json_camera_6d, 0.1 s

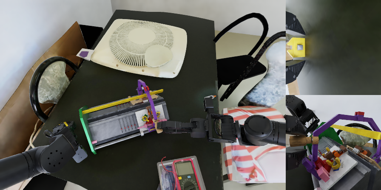R 73 134 664, -97 3 24, 22 49 84, 32. L -387 160 783, -46 -8 88, -78 51 -36, 55. Camera 750, 0 -58 -82
{"right": {"position": [0.073, 0.134, 0.664], "rotation": [0.099, -0.869, 0.484, 0.224, 0.494, 0.840], "gripper": 0.032}, "left": {"position": [-0.387, 0.160, 0.783], "rotation": [0.418, 0.857, 0.301, -0.781, 0.508, -0.362], "gripper": 0.055}}

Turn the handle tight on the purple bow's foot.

{"right": {"position": [0.072, 0.136, 0.657], "rotation": [0.078, -0.906, 0.416, 0.365, 0.414, 0.834], "gripper": 0.039}, "left": {"position": [-0.387, 0.160, 0.783], "rotation": [0.418, 0.858, 0.300, -0.781, 0.508, -0.364], "gripper": 0.056}}
